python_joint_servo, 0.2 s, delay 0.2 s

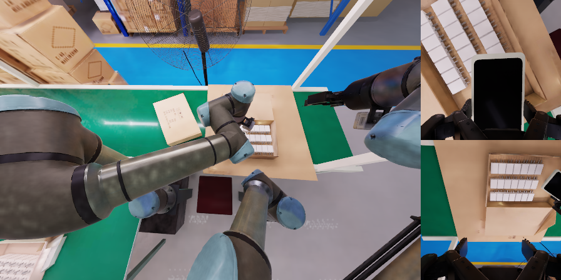R joints 46 -127 111 -95 -70 -40, 375 -353 422, 48 2 -87, -2 100 1, 87. L joints 29 -83 105 -113 -90 -122, 369 -75 173, 0 0 -100, -88 47 1, 80. Camera 83 2 776, 37 5 -93, 5 -100 -4
right.servo_j([0.797, -2.222, 1.930, -1.658, -1.217, -0.701])
right.gripper.move(0.087)
left.servo_j([0.511, -1.446, 1.839, -1.967, -1.568, -2.127])
left.gripper.move(0.080)

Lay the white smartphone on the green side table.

left.servo_j([0.653, -1.672, 2.067, -1.966, -1.568, -2.012])
left.gripper.move(0.062)
